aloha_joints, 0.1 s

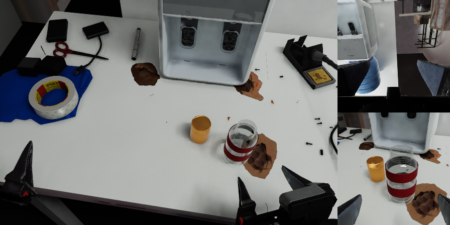R joints 31 76 12 47 6 3, 304 -137 106, 86 42 -28, 43 -90 -3, 88. L joints 2 4 5 0 1 5, 244 303 200, 100 -3 0, 3 100 6, 88. Camera 70 -3 611, 56 11 -82, 19 -98 0
[0.039, 0.063, 0.081, 0.008, 0.024, 0.085, 1.00, 0.535, 1.334, 0.215, 0.828, 0.104, 0.055, 1.00]

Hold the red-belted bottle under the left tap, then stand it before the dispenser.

[0.039, 0.063, 0.081, 0.008, 0.024, 0.085, 1.00, 0.546, 1.375, 0.242, 0.850, 0.138, 0.040, 1.00]
